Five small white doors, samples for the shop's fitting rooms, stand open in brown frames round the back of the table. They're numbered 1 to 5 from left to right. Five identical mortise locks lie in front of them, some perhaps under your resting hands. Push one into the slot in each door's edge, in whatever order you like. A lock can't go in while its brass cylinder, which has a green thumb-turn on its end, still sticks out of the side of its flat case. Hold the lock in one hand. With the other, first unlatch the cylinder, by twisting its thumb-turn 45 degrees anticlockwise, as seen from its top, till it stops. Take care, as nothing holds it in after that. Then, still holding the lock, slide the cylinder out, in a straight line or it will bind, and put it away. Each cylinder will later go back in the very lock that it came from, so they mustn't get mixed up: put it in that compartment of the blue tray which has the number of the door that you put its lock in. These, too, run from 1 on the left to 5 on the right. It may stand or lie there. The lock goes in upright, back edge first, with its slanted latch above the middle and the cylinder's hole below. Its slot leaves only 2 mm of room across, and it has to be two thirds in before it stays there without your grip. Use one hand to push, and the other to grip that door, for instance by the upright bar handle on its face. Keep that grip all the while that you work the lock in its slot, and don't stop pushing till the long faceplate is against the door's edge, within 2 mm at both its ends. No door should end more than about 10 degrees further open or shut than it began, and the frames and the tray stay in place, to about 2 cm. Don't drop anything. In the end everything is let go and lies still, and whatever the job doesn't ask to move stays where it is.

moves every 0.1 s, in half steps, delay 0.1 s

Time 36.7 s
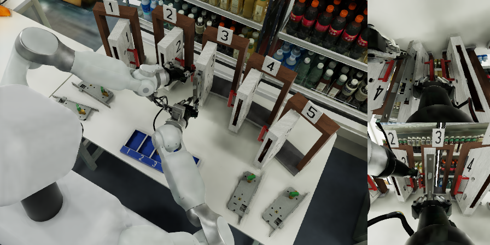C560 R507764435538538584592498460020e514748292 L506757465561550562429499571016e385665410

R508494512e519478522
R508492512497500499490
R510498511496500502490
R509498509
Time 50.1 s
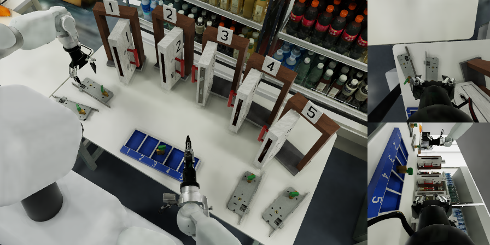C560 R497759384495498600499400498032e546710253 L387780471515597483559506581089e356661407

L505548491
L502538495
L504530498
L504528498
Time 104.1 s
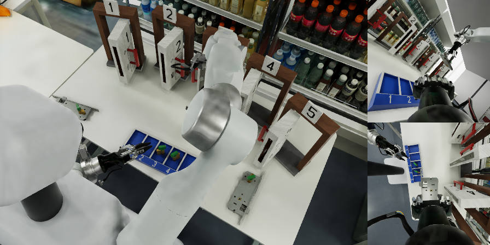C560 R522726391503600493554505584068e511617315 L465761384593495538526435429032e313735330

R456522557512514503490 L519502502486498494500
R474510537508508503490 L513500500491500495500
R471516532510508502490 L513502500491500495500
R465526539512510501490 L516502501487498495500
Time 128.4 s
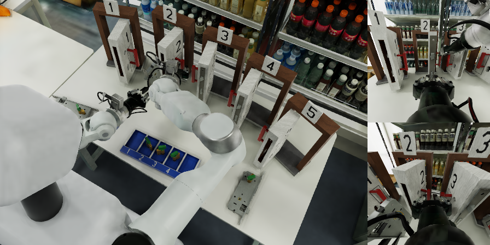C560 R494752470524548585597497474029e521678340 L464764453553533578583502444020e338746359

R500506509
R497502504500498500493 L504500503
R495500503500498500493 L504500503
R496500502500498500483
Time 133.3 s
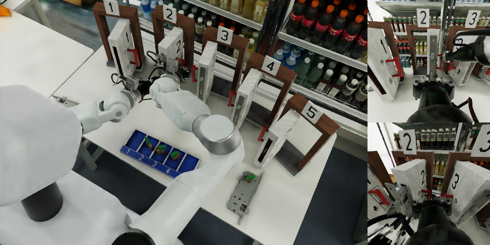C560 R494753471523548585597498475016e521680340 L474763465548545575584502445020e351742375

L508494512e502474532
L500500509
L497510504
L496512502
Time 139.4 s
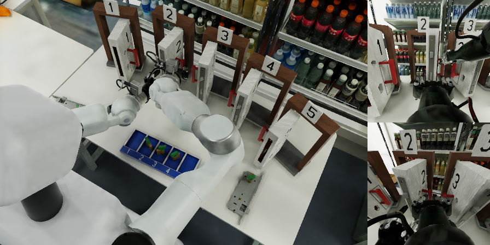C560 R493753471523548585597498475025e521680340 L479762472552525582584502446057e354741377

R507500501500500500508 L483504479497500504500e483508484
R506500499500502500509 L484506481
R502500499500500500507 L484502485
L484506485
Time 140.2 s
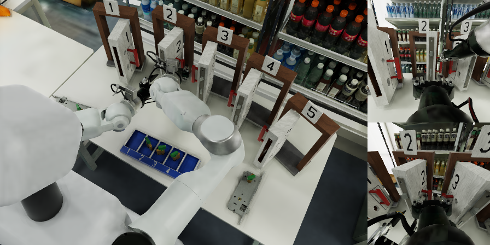C560 R494752471523548585597498476031e521681340 L475762465551528581584502446057e349742374

L491506495
L493504499
L494504501
L494504501
L496504500
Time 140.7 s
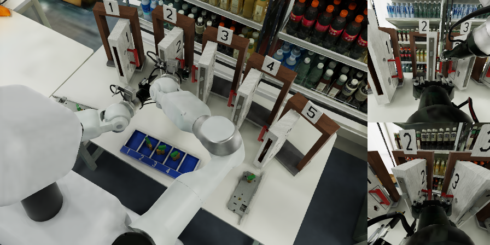C560 R494753471523548585597498475031e521681339 L474762464551528581584502446057e348742373

L497504499
hold
R496488482 L496498491498504496476
R491476462 L494496483497508490476
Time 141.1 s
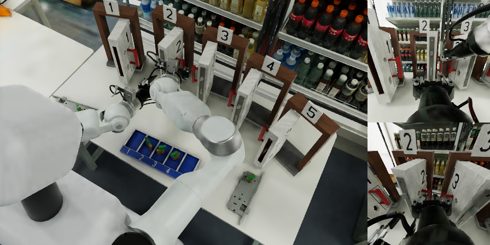C560 R494753471523548585597498475031e522681339 L473762464551528581584501446054e347741373

R484464448501500502540 L493496481499508489483
R479460442499498503540 L494500483497508490495
R480462445499498503540 L497498484498506492500
R488464443493490499529 L495496485498506492500
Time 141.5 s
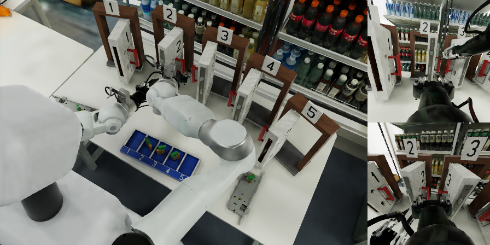C560 R492747460523549584597498475066e528676333 L472762460557525578581495442033e342740371

R494470436486482494517 L499498480497508490500
R504468445488484493508 L495498485498506492500
R504474443486480489500 L497498479497506490500
R506480435482474482500 L499498474497508488500
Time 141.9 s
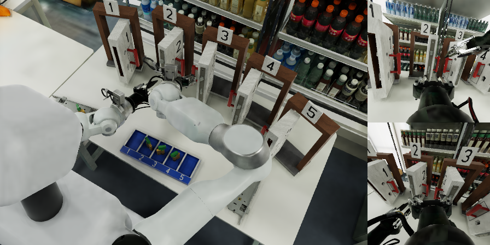C560 R492741448516556581599492486089e534668325 L471761457562523575578489438033e338739370

R510482460491484486500 L498502483497504495500
R509484458492482488500e521474461 L497500484497504495500
R512488441488472484500 L500496478497508488500
R516486459492482488500 L498500483498506492500
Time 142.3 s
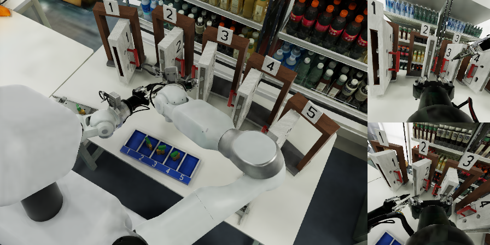C560 R494738438510561578598481503089e539660317 L471761453567520572574482435033e335738368

R510488457492482488500 L500502482497504493500
R512490441490472483500 L503498474495506489500
R518488458494484487500 L501500479497506493500
R515490457495482489500e502452459 L499500480497506495500
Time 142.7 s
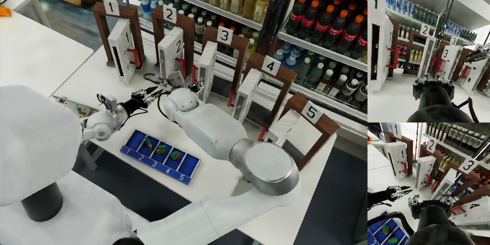C560 R497735429505565576594472519089e543654306 L471761449571518568570476433033e332738366

R515492439492472484500e502442444 L502496472496506491500
R523490456496482487500 L501500479497504493500e492504484
R519494456496482487500 L502500477495506494500
R518496440494472483500 L504498471493508490500
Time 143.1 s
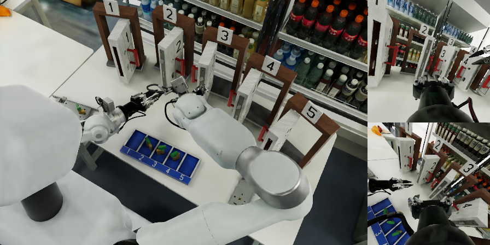C560 R499733420500568574587464534089e544646298 L471761445574516565567471431033e330738364

R519496457495482489500e492456460 L503498479497504493500
R517496456497482488500e486450462 L502502477495504494500
R521494443498470481500 L506498466493506490500
R519498456497482488500 L504500476495504494500
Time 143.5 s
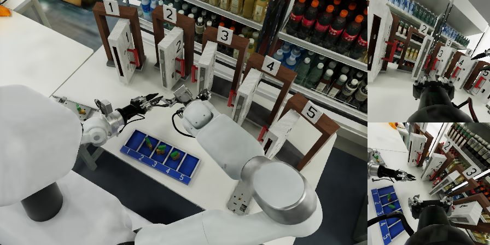C560 R502732410494570571575456550089e543639288 L472761440577514562562464430033e328738362

R519500457497484488500 L504500476495504494500
R521498441498472481500 L507496468493506490500
R531500430499468480500e494478427 L508500456490508489500
R529502431499468480500e492480428 L508500456489506490500
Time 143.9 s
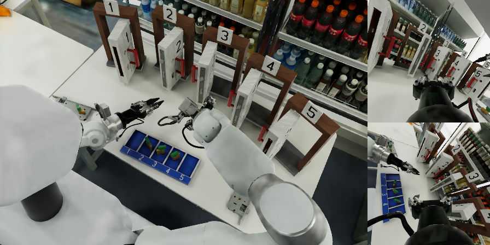C560 R507732400490572569559449562089e544636277 L473761434580513558557457430033e327738360

R532504429499470479500 L508498456489506492500
R531504432499470479500 L511494455489506490500
R530508432499470479500 L511496455489504490500e497512475
R530510432500470478500 L512498452489504490500e498514472
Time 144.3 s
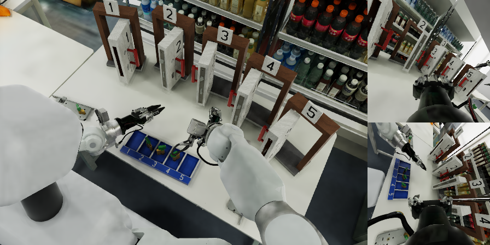C560 R513732386486574566533441574089e542635262 L474760426583512554552448432033e325738357

R530512432500470478500 L513496449487504491500
R531514434499470476500 L513494454487504491500
R531516436499472476500 L515492453487502491500
R531518434499472476500 L514496451487502491500
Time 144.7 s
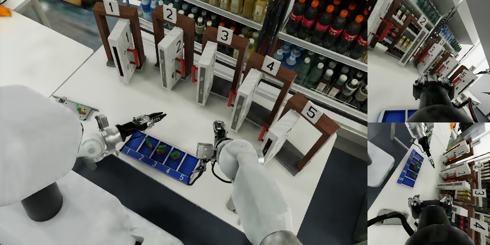C560 R518735373485576563505437578089e541636249 L476760417585512551547439436033e325740353

R530520437498472477500 L515496448487502491500
R530522439497472475500 L513498449487502491500
R533524440496474473500e484510452 L515498448487502491500
R531526441497474475500e482504458 L516498450488502493500
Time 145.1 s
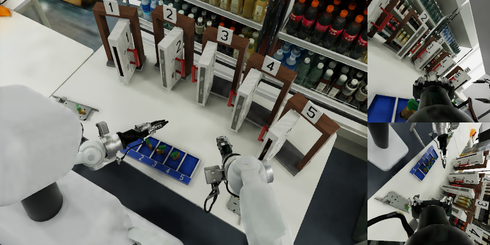C560 R525739361487580559476440576089e538637239 L479760408586511549542431441033e325742349

R530528443497474475500 L516498450487502491500
R532530442496476473500 L514498451487500491500e508518465
R531534445493476472500 L516502450487500491500e510520462
R529538446491476471500 L518500454487500491500
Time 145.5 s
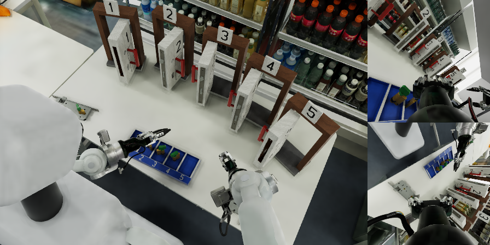C560 R531745350492583555450449570089e534636234 L481760399587511548538424447033e326744344

R530540448489476472500 L518502454489500490500
R529540450487478473500 L517502452488500488500
R531544454484478472500 L519506453488500488500
R528548457484480472500 L520508459489500490500
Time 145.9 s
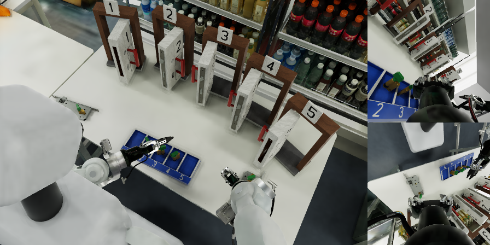C560 R537753340502588548429467562089e533633235 L484760390588508547532417454033e329748338

R516530473490490483500 L515506475493500495500
R510528480489490487500 L513506481495500494500
R520530482489488481500 L515506481494500492500
R518532482490490483500 L518510478494502492500
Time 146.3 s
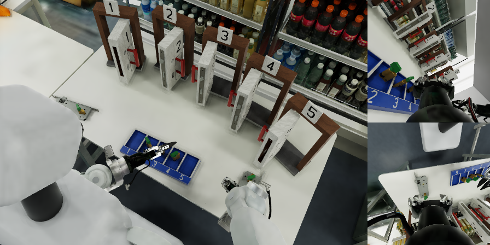C560 R541760335510590541419483556089e535633238 L487761385588506547528414458033e331750334

R508520489493494490500 L511506486497502495500
R506518495494494492500 L508506489496500495500
R508518498493494490500 L510502489496500495500e511508481
R507518497492496493500 L511502486
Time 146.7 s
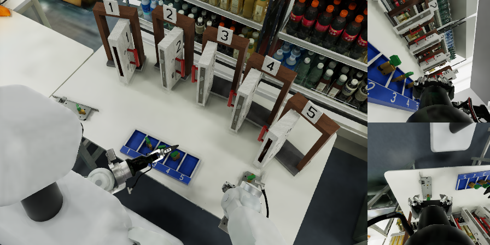C560 R543764334516591537415493552089e537635241 L489762383588504546524411461033e333751332

R508514498494496492500 L507502492498500496500
R510514497494496492500 L507502492
R506516499494496492500 L507504492496500495500
R508514498494496492500 L508502489
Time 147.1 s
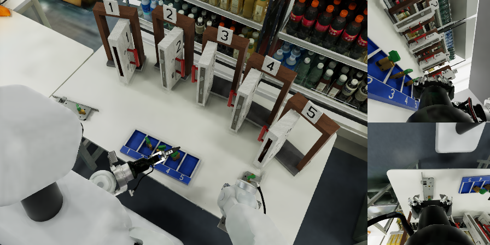C560 R544768333519592534413500549089e540637245 L491763381589502546522410462033e334752330

R506510499496498495500 L505502493
R506504499 L504500494
R506500499 L501500497
R504500498
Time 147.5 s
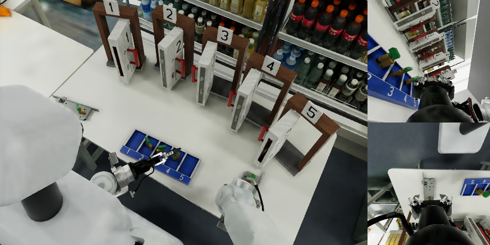C560 R544769334521592532412503548089e541639247 L491763380589502546521410463033e335753329

R504500498
R503500496
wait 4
R507526510
R513554523
R510544515
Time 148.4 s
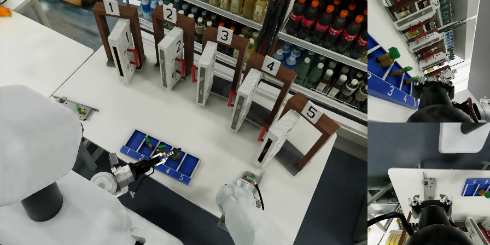C560 R545772335522592532412504548089e543641249 L491763380589502546521409463033e335753329

R510542515
R513546523
R510544517
R507536514
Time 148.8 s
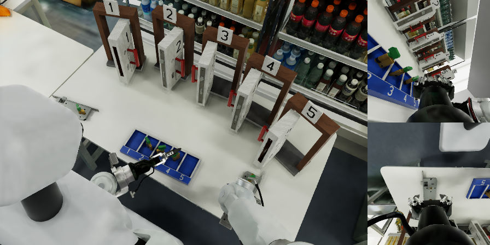C560 R548781338522592532413504549089e548648255 L491763380589502546521409463033e335753329

R507532514
R505528511
R502516508
R503512510
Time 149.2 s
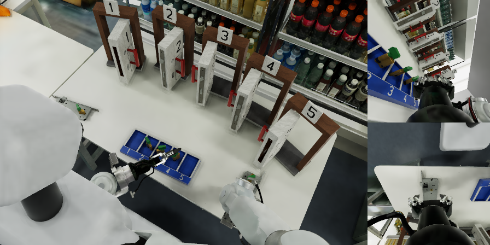C560 R549787340522592531413504549089e550651261 L491763380589502546521409463033e335753329

R503512510
R502514508
R502514508
R503514510
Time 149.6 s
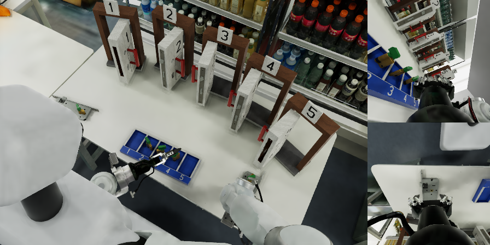C560 R550790341522592531413504548089e550653263 L491763380589502546521409463033e335753329

R503514510
R501508506501500502460
R500502504501500502460
R499500503502500499460
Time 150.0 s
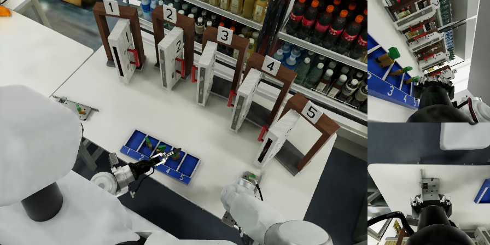C560 R550792342521592531413504549073e551654266 L491763380589502546521409463033e335753329

R499498503502500499460
R499498503500500500460
R499500503500500500460
hold
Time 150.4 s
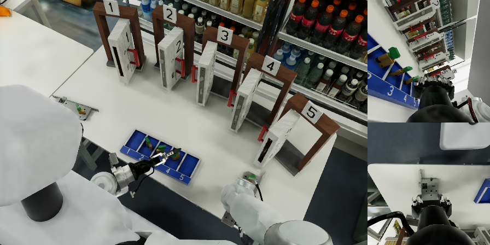C560 R550792342522592532413504549068e551653265 L491763380589502546521409463033e335753329

hold
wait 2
R501470502 L497500499
R500442500 L493500499499504498500
R499428507503514507490 L491500500
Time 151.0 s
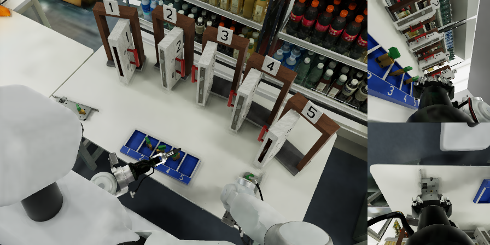C560 R550789341521593530413504548068e550652264 L491763380589502546520409463033e335752329

R497432508504526513490 L488500503503504501500
R493438508502532514490 L489498501502504499500
R487438511502532514490 L490498503500504500500
R478438515502532514490 L489500501500504500500
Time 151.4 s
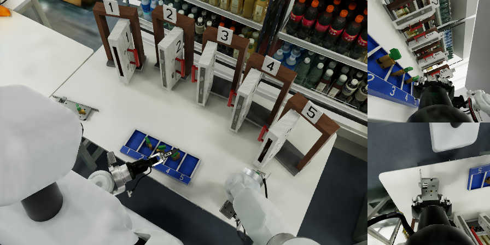C560 R548777340518595526424496565068e548648256 L490763379590501543519409462033e332751331

R476438518502534513490 L489498501500504500500
R471442523503534510490 L489500501500506500500
R467444525503532510490 L490496503
R462450527503534510490 L489498505502504499500
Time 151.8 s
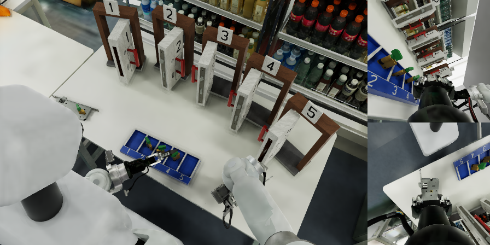C560 R543767342514597521444490582068e546645255 L488763379592501540517409462033e330749332

R461454530503534507490 L490496503
R458460533501532506490 L488500503501504502500
R454466533501534506490 L489500501500506500500
R456468539503534505490 L489496501
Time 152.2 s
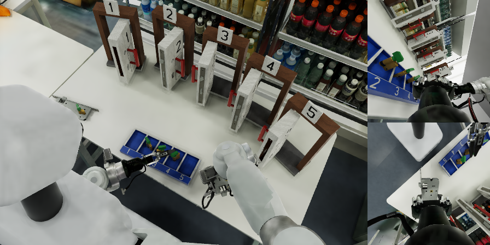C560 R534759347513598518469487594068e545640261 L486762379593500537516409461033e328748334

R455472540501534506490 L490500503500504500500
R456476541501534506490 L491500500
R458476547502534504490 L490500503501504502500
R458480547502536504490 L490498498
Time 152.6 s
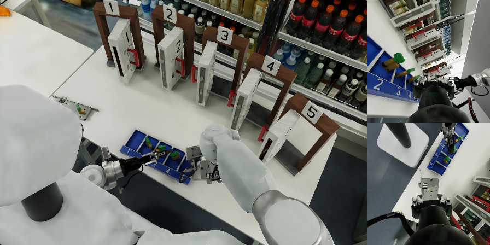C560 R525755354513598514495487599068e544637273 L485763378594500534514409461033e326746335

R457482549504536505490 L491498500502504499500
R460486550504536505490 L492500497
R460488550504534505490 L491504500501502502500
R459490553505534506490e437430581 L491504500499504503500
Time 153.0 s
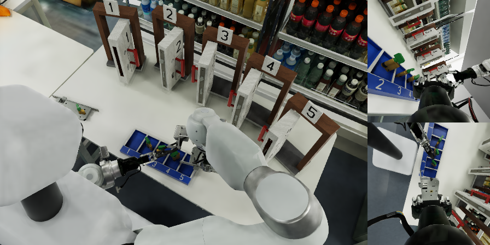C560 R516752362512599511523487596068e541635285 L483762378595500532513409460033e324745336

R463492553504536505490e410408585 L491500500
R480490552504536500490 L491498500
R480492552504538500490 L492498497500504500500
R473498551504538503490e422458564 L490500498
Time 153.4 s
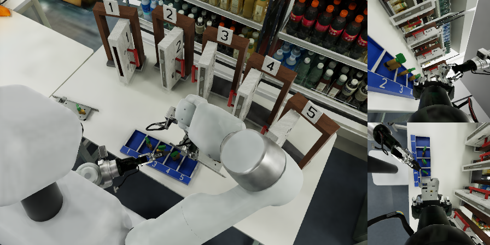C560 R507752371510599509549487586068e528623301 L482763377596501530513409460033e322743337

R474498552505536502490 L491500500501504502500
R472502558507530501490 L493500499
R468508553506524499490 L491498500
R476506538505516497490e440486542 L494498501
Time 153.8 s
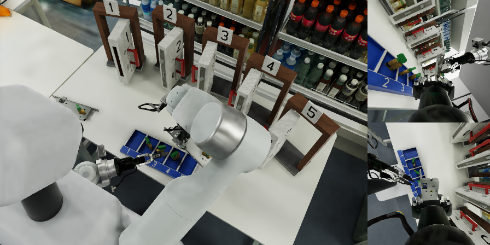C560 R500753381509599510569487571068e515619313 L481763376596501527513409460033e321742338

R480508527505508496490e441484535 L496498500500502500500
R484508521505504491490 L496498502
R481506520503502492490 L497498504
R480506514 L497498504
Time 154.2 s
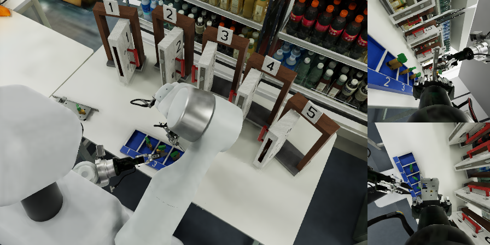C560 R494756385513599511572483567068e505617321 L480763376596501527512409460033e320741338

R485504514503502496490e470496517
R491502513505502496490e471494514 L498498501
R493500512 L497500499
R494500512503502496490
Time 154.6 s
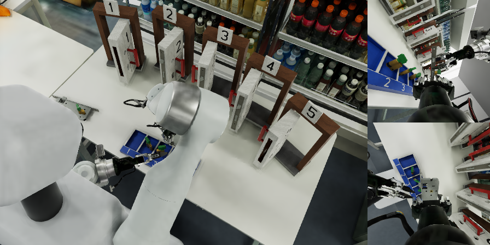C560 R490758387515598511573481566068e500618325 L480763376596501527512409460033e320741338

R490502511 L497502499500502500500
R490502511503502496490
R498498510
R501496506
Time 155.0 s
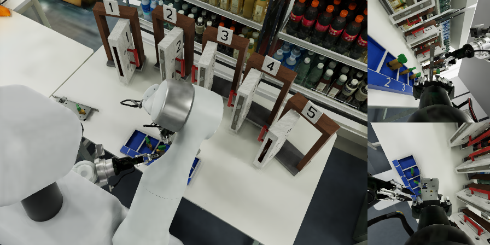C560 R488759387517598512573480565068e498618327 L479763376597501526512409459033e319740339

R503496505
R503496507
R503496505
R503494505
R503496505
R502496504
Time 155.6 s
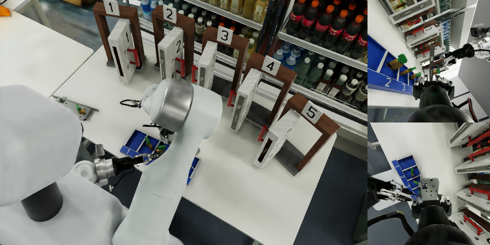C560 R488759388517598512573479565068e498618327 L479763376597501526512409459033e319740339

R502498504
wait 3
L521500501
L539502503
L533500500
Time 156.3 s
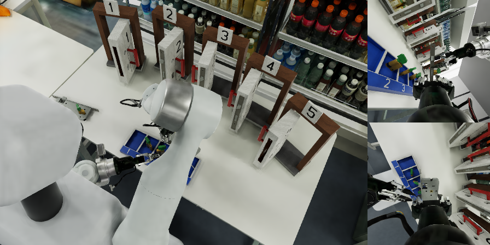C560 R489758388517598512573479565068e498618327 L482763376597501526512409459033e321741339

L527500500
L529502501
L528500502
L523500502
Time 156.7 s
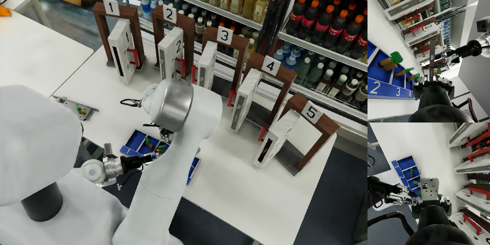C560 R489758388517598512573479565068e498618327 L487763377597501526512409459033e326745339

L519502502
L518500500
L515502499
L515500499
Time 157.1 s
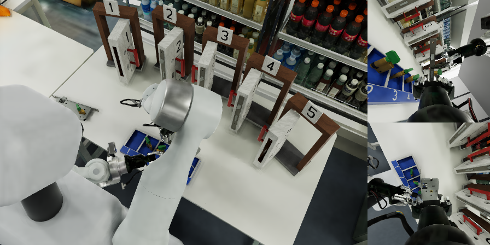C560 R489758388517598512573479565068e498618327 L491763378597501526512409459033e329748340

L516500501
L513500500
L508500498499500498468
L505500497500500500468
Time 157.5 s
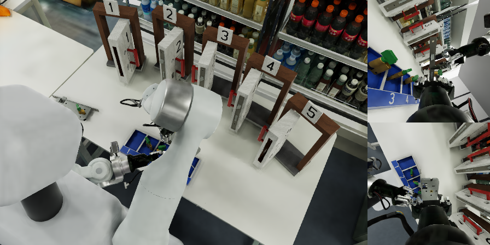C560 R489758388518598512573479565068e498618327 L493763379597501526512409459028e331749340

L503500496498500501479
L503502496498500501481
L503502496498500501481
L503502496500500500481
